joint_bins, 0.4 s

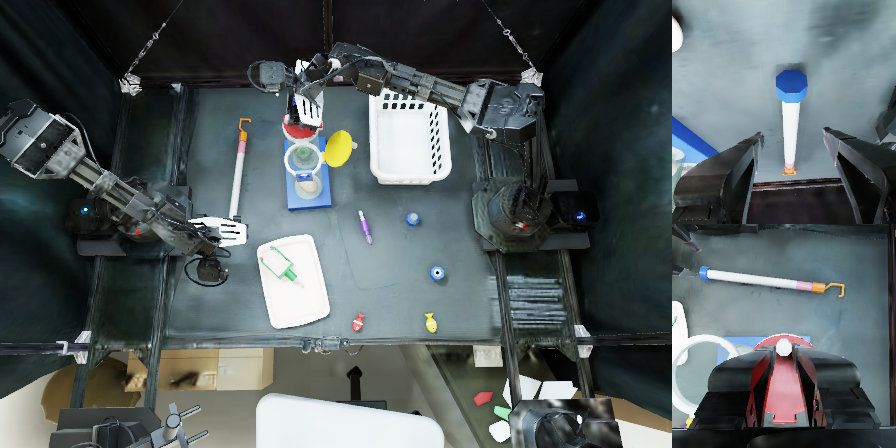R joints -23 25 -26 16 62 -30, 177 90 218, -4 53 -85, 100 6 0, 13. L joints -31 -8 51 26 63 47, -17 262 70, 44 -2 -90, 6 100 1, 46. Camera -320 -10 1021, 29 0 -96, -1 -100 0

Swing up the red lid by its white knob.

116 90 175 152 105 102 26 128 128 128 128 128 128 193
